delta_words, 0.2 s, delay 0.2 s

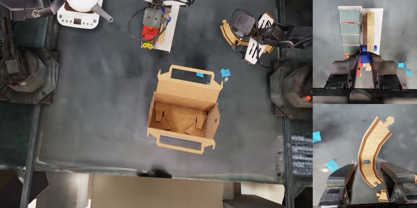R 282 845 386, -40 86 32, 42 -14 90, 34. L 25 771 454, 2 100 1, 98 -2 -20, 17. Camera 928, 1 98 20, 100 -1 0

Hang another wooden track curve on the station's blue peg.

R left 31 up 13 away 9 cw 9 tipleft 17 close 34 L tipaway 0 close 17
